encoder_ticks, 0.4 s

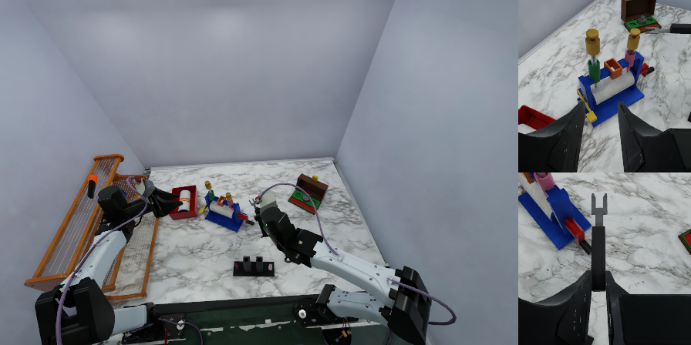R joints 48 62 46 -11 26 7, 281 -101 197, 85 30 -43, 37 -92 8, 15. L joints 11 77 53 10 71 14, 359 214 251, 49 -87 -8, -87 -50 0, 33. Camera -111 -68 879, 67 -4 -74, -8 -100 -2
2595,2754,2572,1923,2348,2122,15,2169,2929,2650,2158,2859,2210,33

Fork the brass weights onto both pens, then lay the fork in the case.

2363,2692,2472,2025,2053,1974,0,2169,2929,2650,2158,2859,2210,34
